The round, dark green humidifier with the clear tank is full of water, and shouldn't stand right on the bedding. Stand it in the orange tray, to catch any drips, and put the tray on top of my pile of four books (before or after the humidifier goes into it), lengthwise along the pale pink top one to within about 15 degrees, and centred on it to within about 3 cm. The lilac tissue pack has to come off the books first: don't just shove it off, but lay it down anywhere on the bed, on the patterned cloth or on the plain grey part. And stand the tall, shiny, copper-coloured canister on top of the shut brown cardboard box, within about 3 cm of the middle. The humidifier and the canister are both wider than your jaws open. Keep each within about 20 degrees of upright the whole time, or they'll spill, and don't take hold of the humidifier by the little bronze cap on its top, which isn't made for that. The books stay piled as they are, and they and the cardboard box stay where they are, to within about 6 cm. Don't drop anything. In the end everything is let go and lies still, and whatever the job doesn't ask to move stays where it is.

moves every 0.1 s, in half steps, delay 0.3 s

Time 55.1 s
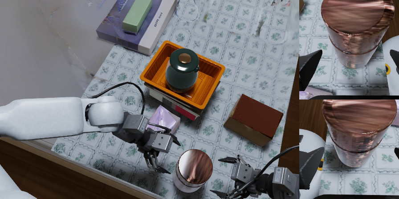C563 R549710294431567528537500593098e639624199 L523711304569567473462502407098e389628303

R491518504 L511516493
R489516507 L515514494
R489514505 L515512492e509520504
R491514504 L513510495e507518502
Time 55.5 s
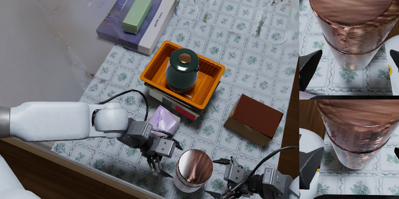C563 R546718294431567527537500593098e638628204 L525719302569567473463501407098e393632306

R490512502 L513508495
R490512502e497516503 L512508497
R491512504e497516503 L512510497
R493508506 L508508498
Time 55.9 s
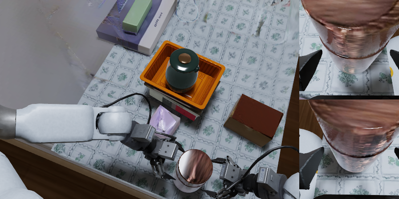C563 R544721295431567527537500593098e638630206 L528721301569567473462501407098e394634307

R499504504 L503504497
hold
hold
L504498499
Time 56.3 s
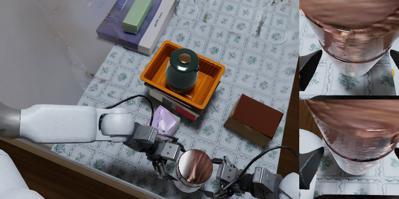C563 R542723296431567527537500593098e637632207 L529723301569567473462501407098e396636308

L504498499
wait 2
R494500501500500500484 L504500499500500500484
R491500504500500500484 L508500498500500500484
R491498504500500500488 L508498498500500500488
R488498501500500500491 L510498498500500500490
R488498501500500502491 L511498495500500498490
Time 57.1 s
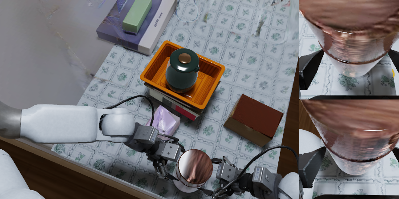C563 R542723296431567528537500593093e637632208 L530723300569567473462501407093e396636308

R486498502500500502491 L511498495500500498490
R486488502 L511488495
R486478502 L511478495
R485450500 L511450495
